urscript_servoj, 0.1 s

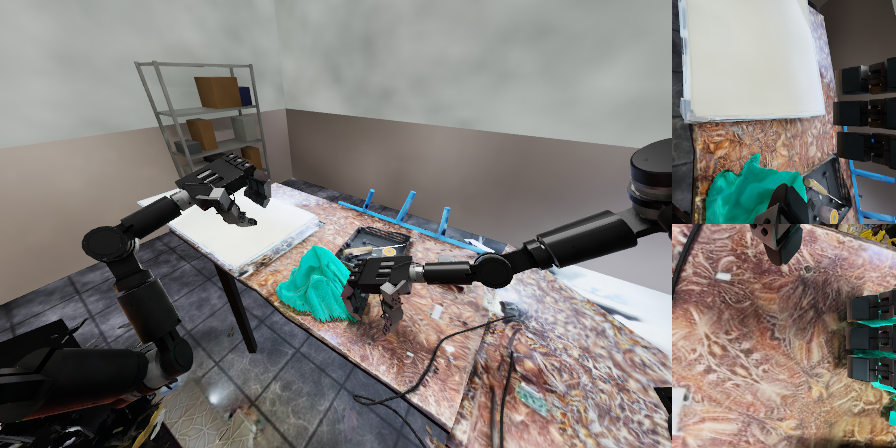R joints 17 61 -54 -101 137 -19 -32, 400 -115 54, -23 -29 -93, -84 -42 34, 80, tips -113 -53 138, -134 -143 137, -111 -164 137, -84 -181 130. L joints -115 -79 -130 124 -66 -77 -133, 580 223 273, 23 -12 -97, 97 -1 23, 57, tips -112 61 134, -119 125 132, -94 144 134, -70 162 126. Torso joints 179. Base. Camera 34 1 600, 83 -1 -55, 0 -100 0
servoj([0.2995, 1.0682, -0.9466, -1.7550, 2.3905, -0.3284, -0.5585]) # right
rq_move(75) # right
set_thumb([-0.113, -0.053, 0.138]) # right
set_index([-0.134, -0.143, 0.137]) # right
set_middle([-0.111, -0.164, 0.137]) # right
set_ring([-0.084, -0.181, 0.130]) # right
servoj([-2.0112, -1.3801, -2.2733, 2.1656, -1.1514, -1.3410, -2.3246]) # left
rq_move(128) # left
set_thumb([-0.112, 0.061, 0.134]) # left
set_index([-0.119, 0.125, 0.132]) # left
set_middle([-0.094, 0.144, 0.134]) # left
set_ring([-0.070, 0.162, 0.126]) # left
set_torso([0.179])
set_base([0.000, 0.000, 0.0000])

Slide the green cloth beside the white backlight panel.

servoj([0.2591, 1.1381, -0.9054, -1.6575, 2.4132, -0.2964, -0.5444]) # right
rq_move(77) # right
set_thumb([-0.114, -0.053, 0.139]) # right
set_index([-0.134, -0.142, 0.137]) # right
set_middle([-0.110, -0.164, 0.137]) # right
rq_move(130) # left
set_ring([-0.069, 0.162, 0.126]) # left
set_base([0.000, 0.000, -0.0006])
